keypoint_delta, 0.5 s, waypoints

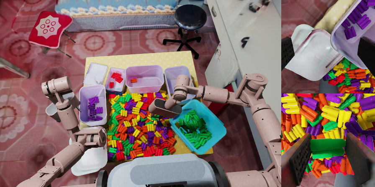R 75 1132 412, -28 96 5, 94 28 -19, 42. L -386 1069 395, 2 100 1, 68 -2 73, 82. Camera 1297, -1 90 44, 100 1 0

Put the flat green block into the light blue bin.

R570385498530512495511497499 L500500500500499500500500500
